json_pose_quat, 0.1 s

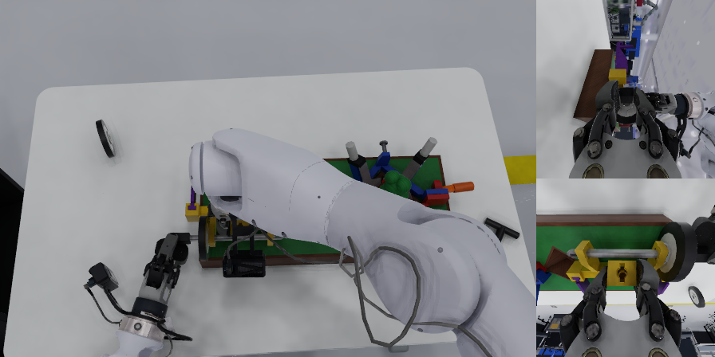R 446 101 114, -1 0 -100, 4 100 0, 39. L 423 224 97, 95 -30 0, 0 1 100, 22. Camera 139 72 1019, 39 -2 -92, -6 -100 0
{"right": {"position": [0.446, 0.101, 0.114], "rotation": [0.003, -0.021, -1.000, -0.001], "gripper": 0.039}, "left": {"position": [0.423, 0.224, 0.097], "rotation": [0.571, 0.569, 0.420, 0.417], "gripper": 0.022}}

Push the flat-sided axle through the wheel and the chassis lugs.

{"right": {"gripper": 0.000}, "left": {"position": [0.423, 0.217, 0.097], "rotation": [0.572, 0.568, 0.420, 0.416], "gripper": 0.000}}
